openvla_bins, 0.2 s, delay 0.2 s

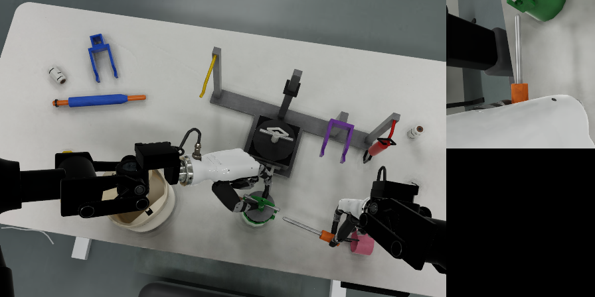R 220 186 881, -58 61 54, 28 -46 84, 18, tips -42 133 183, -43 173 195, -48 131 147, -67 136 137, -87 143 130. L 72 104 828, 59 74 33, 73 -66 17, 14, tips 17 115 195, 17 167 199, 28 130 154, 49 134 149, 71 139 144. Camera 967, 0 -26 -97

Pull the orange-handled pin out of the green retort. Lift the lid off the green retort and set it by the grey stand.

136 116 130 142 129 116 0 128 128 128 128 128 128 128 128 128 128 128 128 128 128 128 115 120 124 128 128 128 0 128 128 128 128 128 128 128 128 128 128 128 128 128 128 128
